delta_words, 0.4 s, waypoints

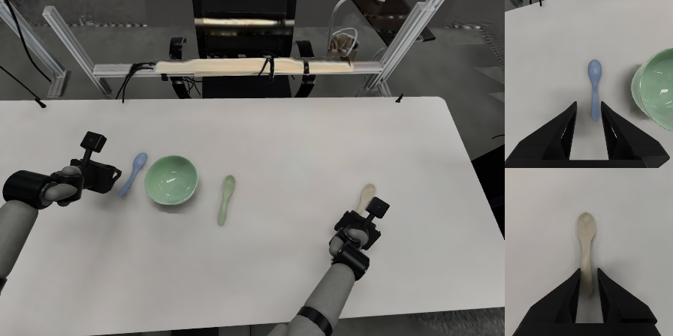R 344 755 163, 41 71 57, 82 -1 -58, 28. L -370 683 271, 14 86 48, 96 0 -27, 39. Base. Camera 772, 3 92 39, 100 -4 0

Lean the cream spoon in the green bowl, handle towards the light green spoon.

R right 0 close 28 L left 10 up 9 away 7 tipaway 2 ccw 1 open 1 B500500500
